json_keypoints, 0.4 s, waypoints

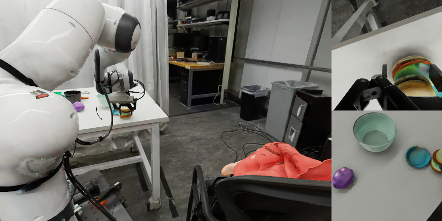R 581 -480 36, 23 -16 -96, 63 78 2, 63. Camera -383 -33 465, 73 -57 -37, -62 -79 0
{"arm": {"points": [553.9, -460.5, 151.4, 555.3, -512.7, 35.6, 607.3, -448.0, 36.9]}}

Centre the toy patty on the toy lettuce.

{"arm": {"points": [574.2, -462.9, 159.1, 569.5, -524.4, 44.1, 634.5, -444.9, 44.7]}}
